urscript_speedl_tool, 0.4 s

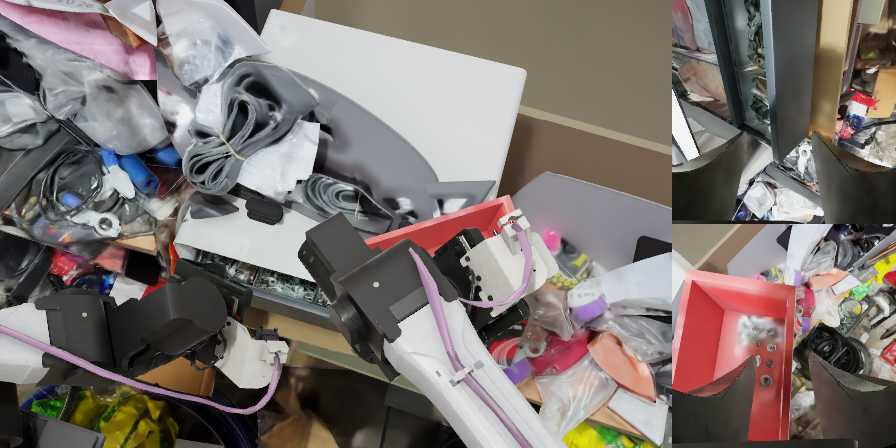R 148 818 301, 72 53 45, 46 12 -88, 45. L -145 953 355, 48 71 51, -23 67 -71, 55. Camera 2197, 0 91 42, 100 0 0

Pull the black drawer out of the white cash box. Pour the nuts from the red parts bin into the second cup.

speedl(in_tool([-0.026, 0.002, 0.017, -0.07, 0.04, 0.04]), a=5) # right
rq_move(124) # right
speedl(in_tool([0.002, 0.000, 0.029, 0.00, 0.00, 0.00]), a=5) # left
rq_move(94) # left
